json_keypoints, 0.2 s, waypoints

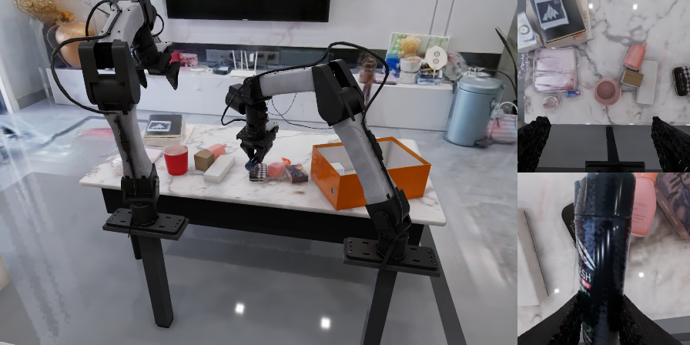R 275 69 92, 24 5 -97, -26 -96 -11, 30. L 273 357 305, 43 1 -90, 1 -100 -1, 94. Camera -706 -149 602, 85 18 -49, 21 -98 0
{"right": {"points": [246.5, 63.3, 208.3, 281.5, 93.6, 94.8, 268.4, 45.2, 89.1]}, "left": {"points": [221.1, 356.0, 413.2, 273.4, 300.0, 304.7, 272.8, 414.0, 305.4]}}

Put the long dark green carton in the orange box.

{"right": {"points": [257.0, 2.1, 269.8, 287.6, 23.1, 154.7, 282.8, -7.2, 152.0]}, "left": {"points": [221.0, 356.0, 413.3, 273.3, 299.9, 304.8, 272.7, 413.9, 305.5]}}
